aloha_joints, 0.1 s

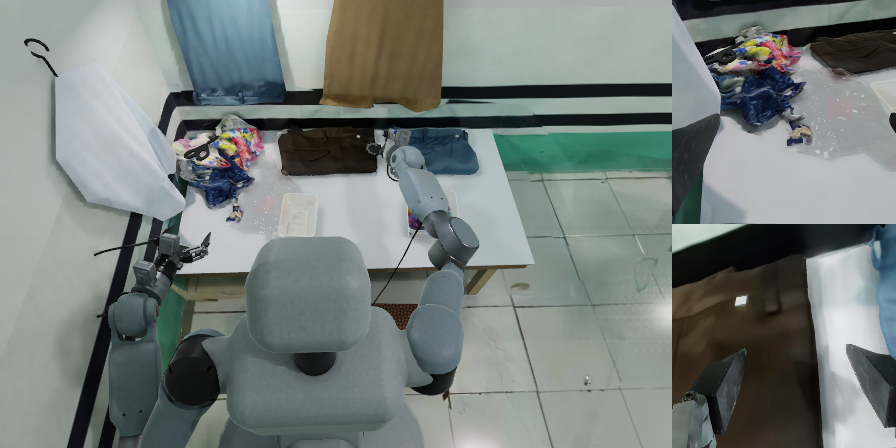R joints 3 68 -32 35 83 -28 5, 865 -228 50, 76 20 -62, 1 -95 -30, 68. L joints 101 -62 -74 -134 -38 34 25, 418 344 227, 93 -23 -29, -25 -97 -3, 101. Camera -170 -21 1194, 52 -3 -85, -4 -100 1
[1.759, -1.083, -1.293, -2.339, -0.662, 0.589, 0.440, 1.00, 0.051, 1.185, -0.559, 0.614, 1.457, -0.496, 0.095, 0.67]

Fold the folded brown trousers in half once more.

[1.759, -1.083, -1.293, -2.339, -0.662, 0.589, 0.440, 1.00, 0.054, 1.195, -0.559, 0.595, 1.464, -0.496, 0.093, 0.66]
